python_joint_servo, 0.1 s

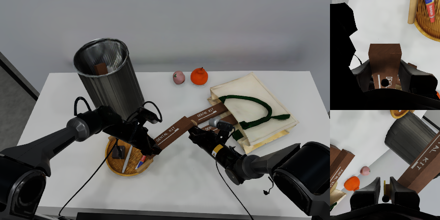R joints 33 117 -36 0 -55 50, 352 -16 160, 73 59 -35, -19 67 72, 17. L joints -17 95 -53 -40 48 56, 271 115 185, 2 -52 -85, 73 59 -34, 44. Camera -9 7 851, 54 10 -84, 7 -99 -8
right.servo_j([0.579, 2.049, -0.632, -0.006, -0.961, 0.876])
right.gripper.move(0.017)
left.servo_j([-0.295, 1.666, -0.922, -0.693, 0.840, 0.982])
left.gripper.move(0.044)

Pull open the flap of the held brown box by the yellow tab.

right.servo_j([0.575, 1.995, -0.563, -0.011, -0.966, 0.881])
left.gripper.move(0.042)
